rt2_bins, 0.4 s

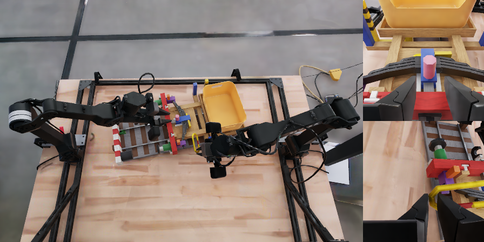R -43 -67 180, 15 70 -70, 96 7 27, 8. L 115 53 141, 18 -85 -50, -98 -21 0, 27. Camera -315 -10 1017, 43 1 -90, -1 -100 -1

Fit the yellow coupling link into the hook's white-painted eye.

0 166 166 148 160 97 100 255 128 128 128 128 128 128 168
